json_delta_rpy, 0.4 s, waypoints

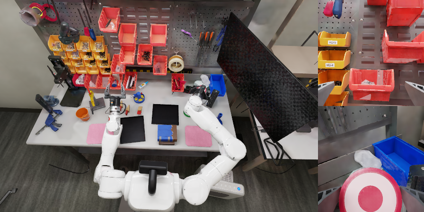R 663 -292 247, 83 -34 -44, -43 -90 -12, 66. L 638 320 278, 91 6 42, 6 -100 1, 79. Camera -113 -34 1198, 54 3 -84, 7 -100 1

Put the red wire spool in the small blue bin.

{"right": {"position": {"x": 87.6, "y": -61.0, "z": 5.3}, "rotation": {"roll": 0.6, "pitch": -0.9, "yaw": -3.3}, "grip": 0.32}}
